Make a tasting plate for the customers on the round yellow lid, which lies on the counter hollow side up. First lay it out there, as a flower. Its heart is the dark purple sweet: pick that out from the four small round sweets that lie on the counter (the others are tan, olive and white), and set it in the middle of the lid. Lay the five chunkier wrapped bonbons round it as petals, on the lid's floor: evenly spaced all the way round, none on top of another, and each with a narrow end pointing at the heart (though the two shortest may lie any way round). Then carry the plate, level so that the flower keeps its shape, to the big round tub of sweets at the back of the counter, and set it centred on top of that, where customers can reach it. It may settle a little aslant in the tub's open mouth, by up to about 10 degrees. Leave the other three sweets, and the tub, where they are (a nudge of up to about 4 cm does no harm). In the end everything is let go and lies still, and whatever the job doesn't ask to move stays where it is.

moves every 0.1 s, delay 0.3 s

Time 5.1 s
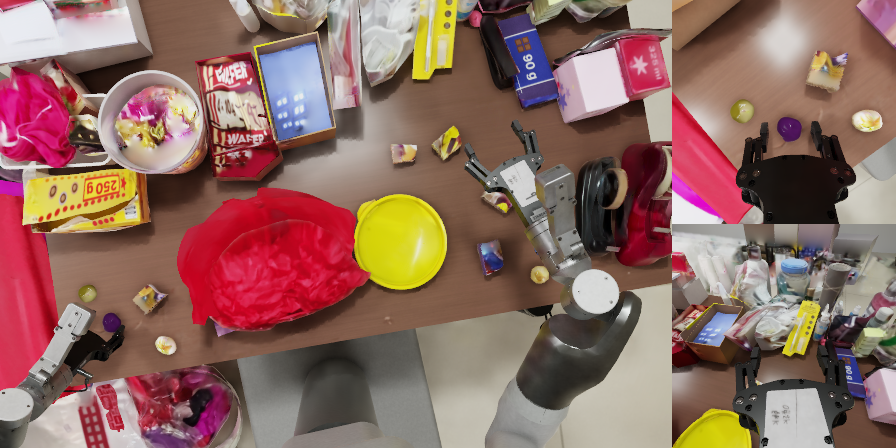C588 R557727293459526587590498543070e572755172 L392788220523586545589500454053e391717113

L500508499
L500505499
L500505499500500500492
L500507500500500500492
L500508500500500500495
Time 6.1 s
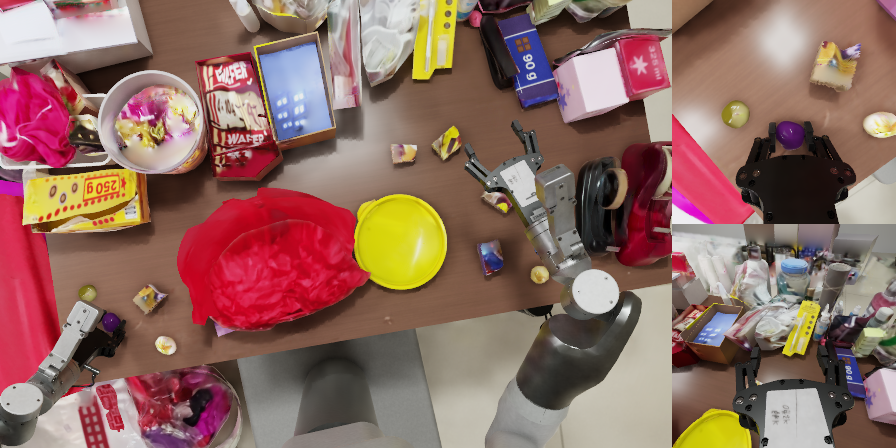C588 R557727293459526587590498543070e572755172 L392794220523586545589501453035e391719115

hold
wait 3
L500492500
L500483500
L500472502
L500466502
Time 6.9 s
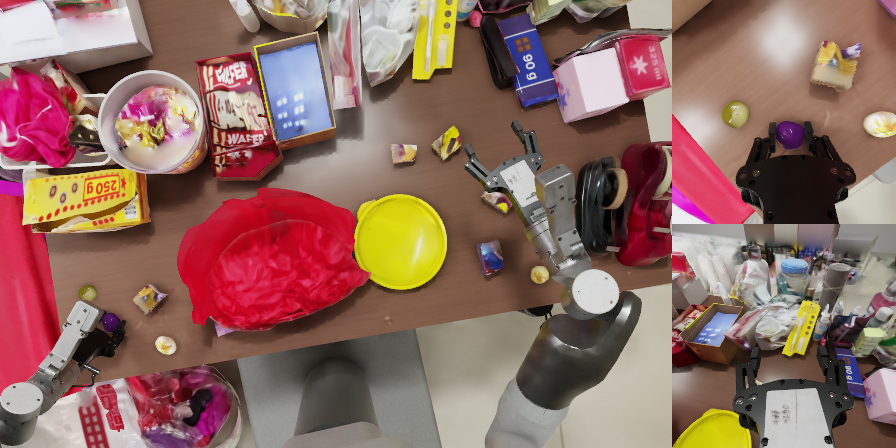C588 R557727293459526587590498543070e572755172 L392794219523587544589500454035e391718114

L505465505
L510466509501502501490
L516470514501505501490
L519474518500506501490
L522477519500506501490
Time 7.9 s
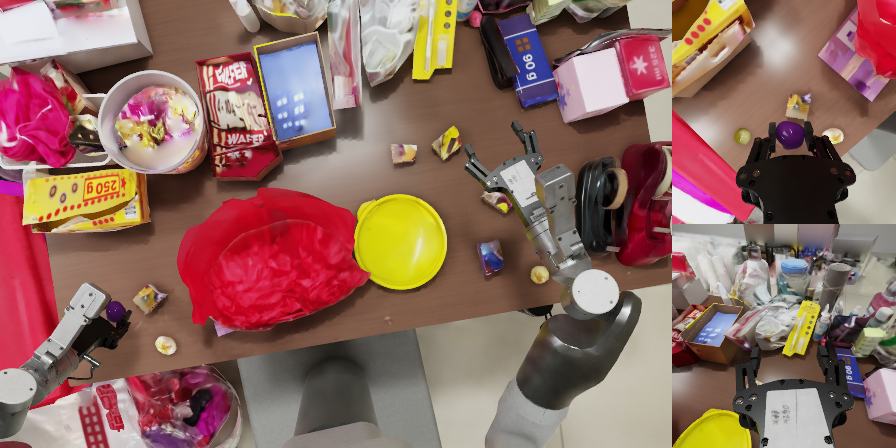C588 R557727293459526587590498543070e573755172 L406768229526588539584500445035e382711125

R507520495491497489500 L526481518500506502490
R508524493489496487500 L527482518501507502490e490490533
R509526493489496486495 L529483518501507501490e494497533
R508526493489495486495 L528485517501507502490
R508527492488494486495 L532486517501507501490
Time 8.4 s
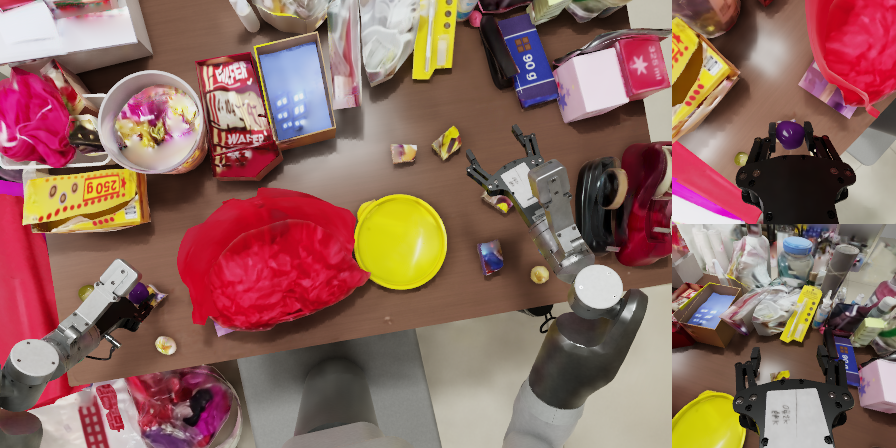C588 R559734291460541582588492547070e582751172 L420759237530589535577499436035e376707141

R509527493488494486500 L534487515501507500490
R510527493488494487500 L529489514501507502490
R510526492488494487500 L530490514501507501490
R510526492487493487500 L531492514501507501490
R509526493487492488500 L532493513501507501490
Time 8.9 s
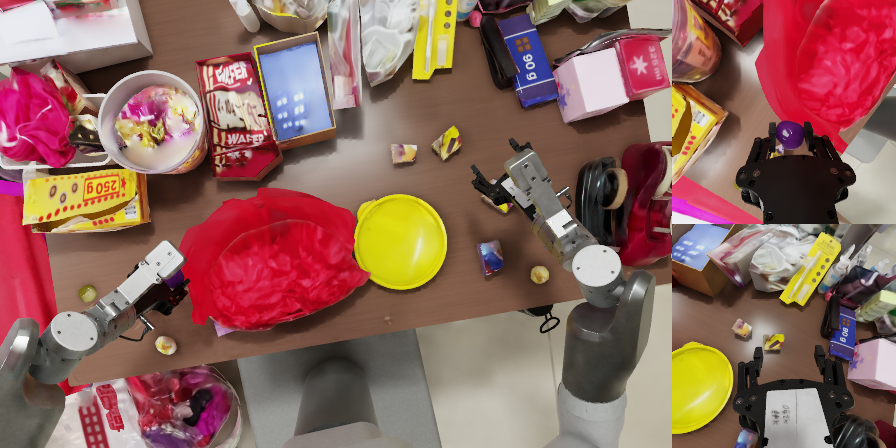C588 R563747287465566567579483559064e599740175 L436754244533589531569500428035e374703158

R511525494488493488495 L533494511500507501490
R511525493488493489495 L534496510500507501490
R510524493487492489495 L534497510501507501490
R510524494487491490500e517463523 L534497509501507500490
R511523495488491490500e513464524 L534498509500507500490
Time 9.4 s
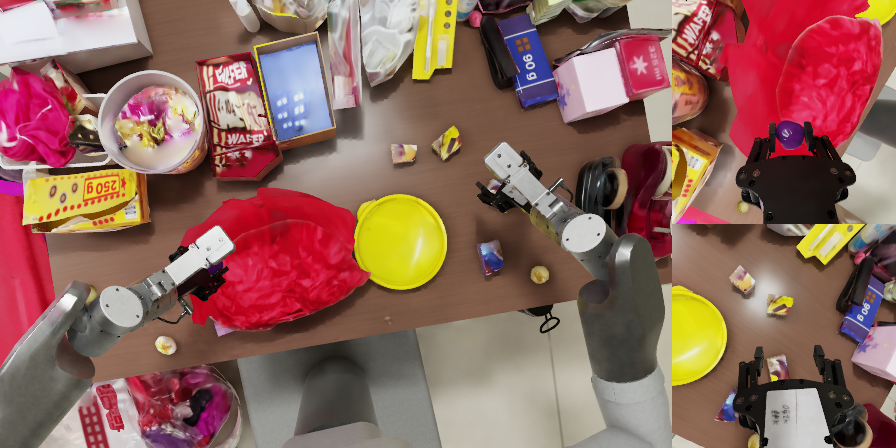C588 R568761283473585545567483573060e611726183 L453752249536590526560499420034e376697175

R514524494488491489500 L535499509500507500490
R511523494487491491500 L535499508501507500490
R510522495487491492500 L535499507500507500490
R507516497490493494495e496487522 L535501507500507500490e519488529
R503512499493495496495e497488518 L536502507501507500490e520486527
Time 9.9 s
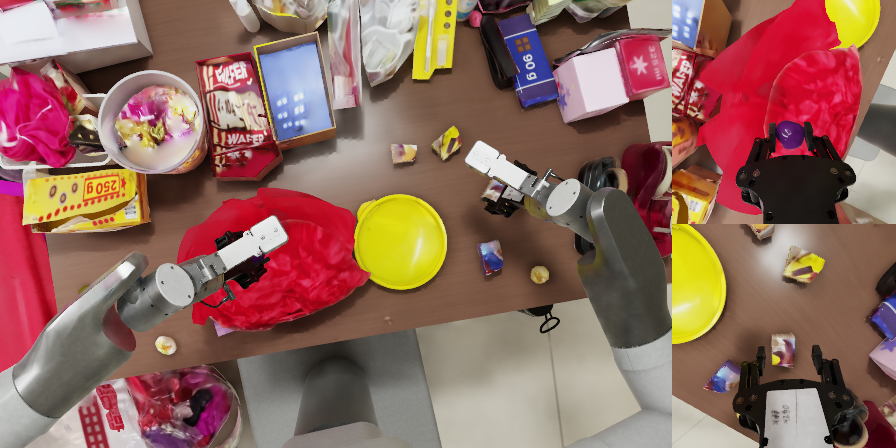C588 R572774278483597518551493586058e616713193 L470752253538590522550500413035e384695191

R506505501497497497500 L534504507501507500490
R503501501 L534505506500507499490
L534506505500507499490
Re503489503 L535507504501508499490e524488522
Re503487503 L534510502500508499490e525486521
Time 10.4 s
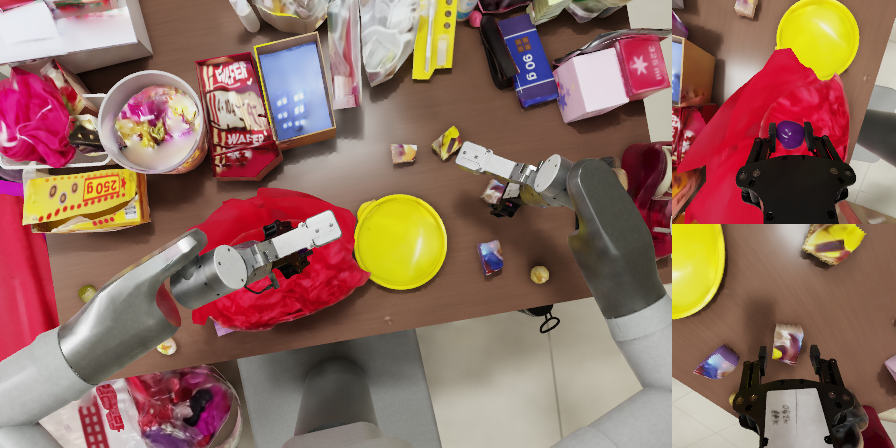C588 R574780277489599506543499590053e614709201 L488754256542589517539499408034e394692204

R504498501 L531511503501507501490
L532513502501507500490
L533514501500508499490
L531517499500508499490
Re502487503 L531517499500507499490
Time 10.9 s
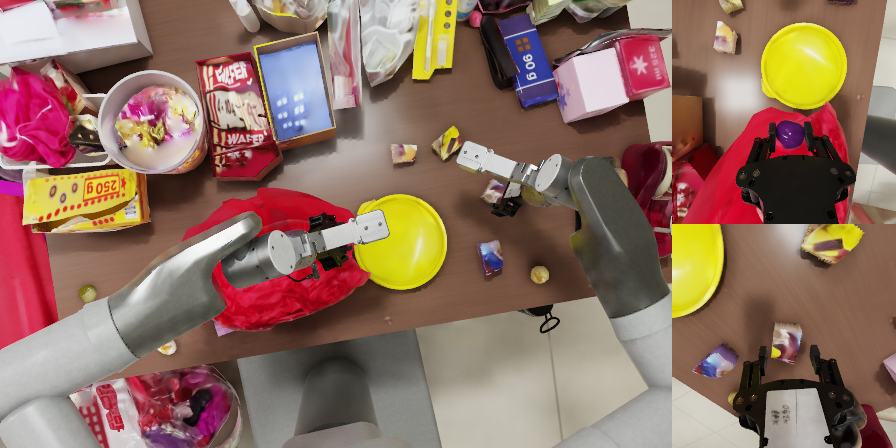C588 R575779277489599506543499590053e615706202 L505759258545589512526500404034e407690213

Re502487504 L530519497500507499490e526503511
R503499501 L528519498500507498490e524504509
L517512498500505499490
L513510498500503500490
L514511498501503499490
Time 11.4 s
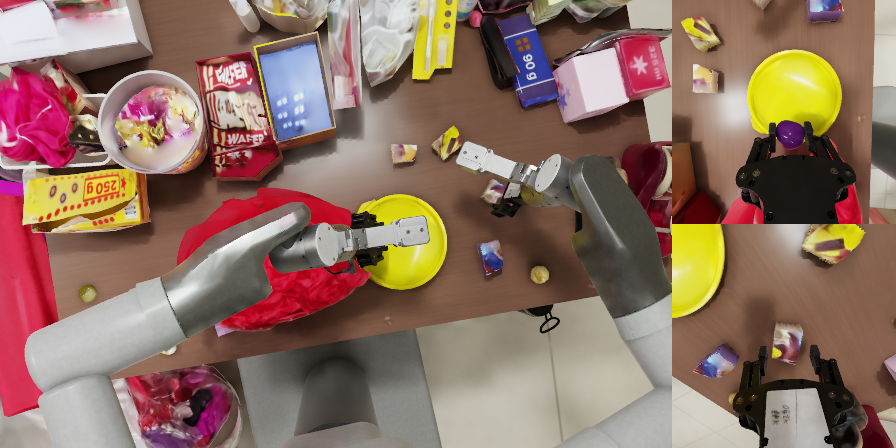C588 R575779277489599506543499590053e615703202 L520768257548587506513499401034e419692219

L514511497500504499490
Re501490503 L510509497500503500490
Re501490503 L508505499
R502499501 L507505499500502499490
L506504500
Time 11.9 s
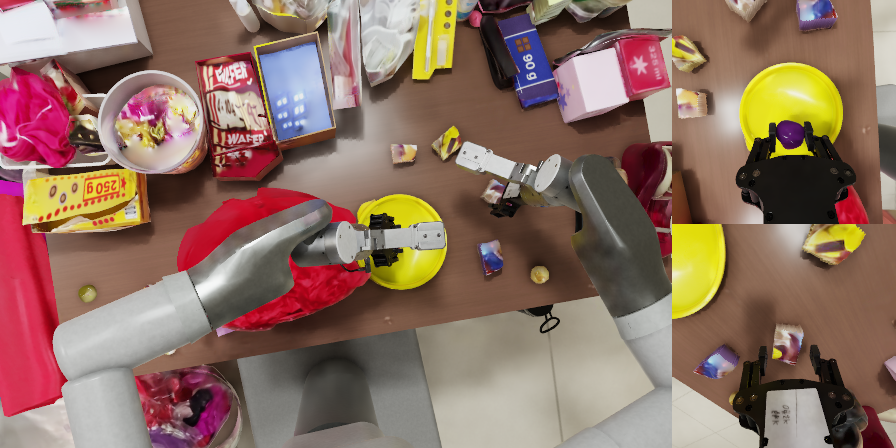C588 R574780277488599506543500590053e616703202 L526773257549587504508500400034e425694221

L505505498e504509499
L507504498500502500490e504510499
L508503497
L507502499
Re501493502 L504501500
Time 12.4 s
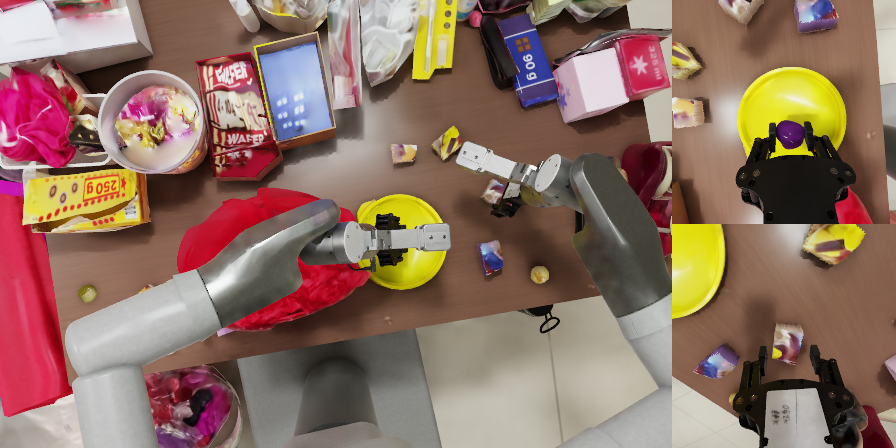C588 R574780277489599506543500590053e616701203 L529776256549587503505500400034e428696221

Re501493502 L502499500
R502499501
hold
hold
hold
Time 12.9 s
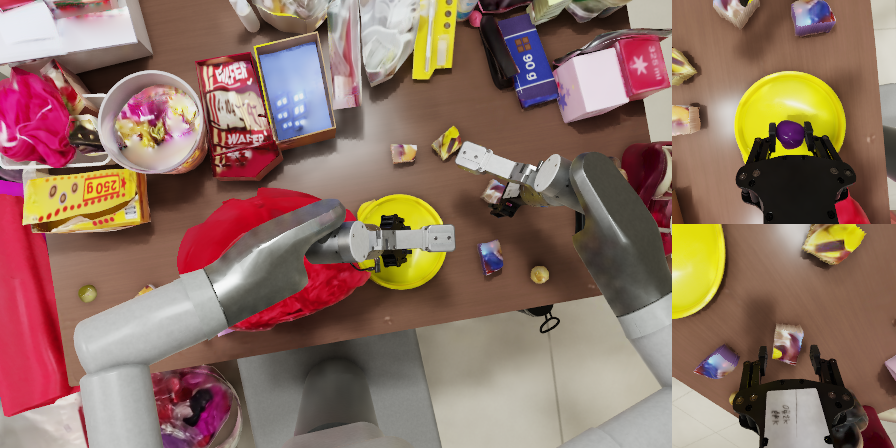C588 R575779277489599506543499590053e616699203 L530777256549587502505500400034e429698221

hold
hold
hold
hold
R502502498500505500500 L500510499
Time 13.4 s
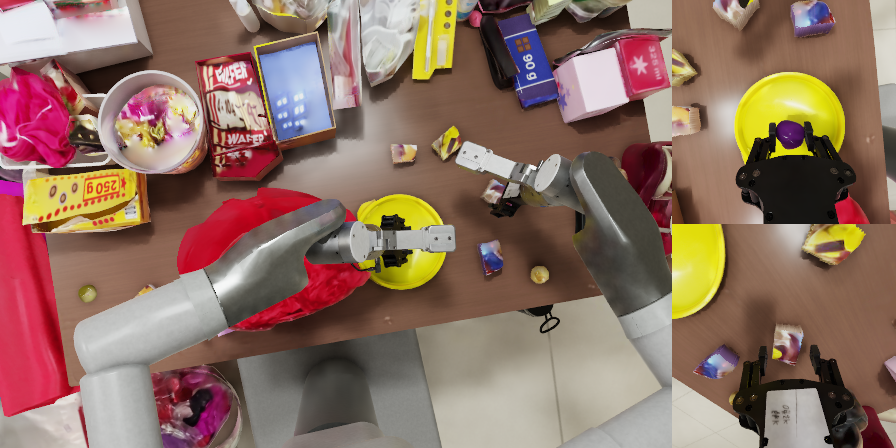C588 R574780277489599506543499590053e616699203 L530776256550587502505500400034e429698221

R504505497500510500500 L500519497
R505513495499512500500 L499525497
R504518495499511500500 L499523498
R503514495499506500500 L499516499e501514496
R500512497 L499511499e500512497
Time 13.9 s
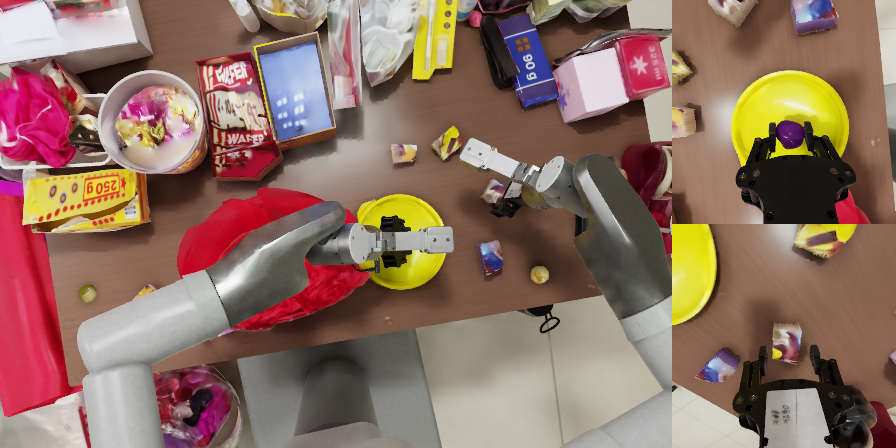C588 R576782276489599508554499584053e616700202 L530782256550587502505500400034e430701221

R499512499 L501507498
R498512499 L500506500
R498510499 L500505500
R498508499 L499505499
R497506499 L499504499
